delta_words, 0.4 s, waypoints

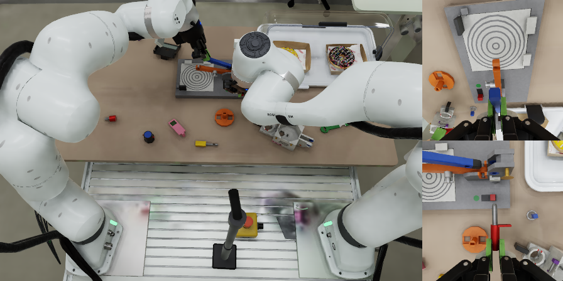R 99 923 592, 1 97 25, 100 0 -2, 12. L -21 910 731, 34 94 -2, 2 1 100, 12. Camera 1051, 0 91 42, 100 0 0

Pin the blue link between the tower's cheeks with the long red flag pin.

R right 0 tipaway 0 close 12 L right 12 down 6 away 1 tipaway 0 close 12
